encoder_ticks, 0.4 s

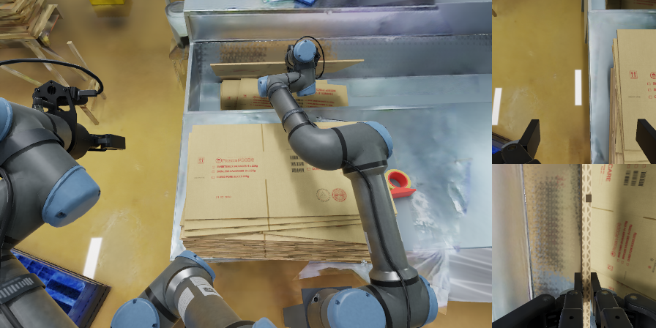R joints -80 -158 -38 -30 84 96, 1036 -239 192, 68 2 -73, -73 0 -68, 9. L joints -44 -53 -111 -84 71 41, 373 326 518, 47 1 -88, 1 -100 0, 87. Camera 10 2 1047, 49 -2 -87, -4 -100 0
1135,246,1615,1702,3005,3143,9,1542,1441,782,1090,2853,2512,87

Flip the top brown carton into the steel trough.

1109,132,1687,1763,3012,3125,0,1542,1441,782,1090,2853,2512,87
